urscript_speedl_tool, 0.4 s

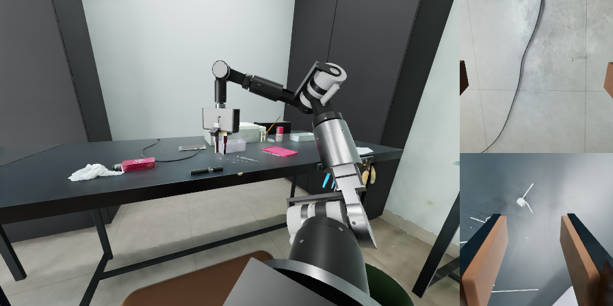R -38 171 608, -2 100 2, -85 -3 53, 28. L -611 294 -198, -25 96 13, 94 21 26, 74. Base. Head -56 17. Camera 208, 0 29 96, 100 0 0

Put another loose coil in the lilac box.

speedl(in_tool([0.025, -0.022, 0.020, 0.06, 0.02, -0.17]), a=5) # right
rq_move(160) # right
speedl(in_tool([0.000, 0.000, 0.000, 0.00, 0.00, 0.00]), a=5) # left
rq_move(0) # left
set_base([0.000, 0.000, 0.000])
set_head([0.00, 0.00])
